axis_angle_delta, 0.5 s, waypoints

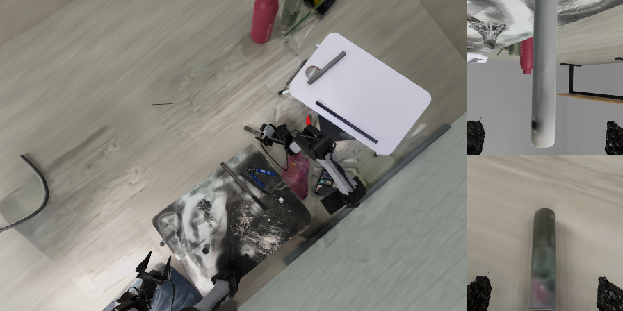R 478 -195 61, 70 41 -59, 49 -87 -2, 72. L 258 488 408, 60 -67 -45, 74 67 -1, 78. Camera 374 56 1330, 6 -4 -100, -56 -83 0

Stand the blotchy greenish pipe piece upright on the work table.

right position: 1.2 0.5 -1.9; rotation: 0.02 -1.00 -0.07 0.9; gripper: 6.4
left position: 0.0 0.0 0.0; gripper: 7.8
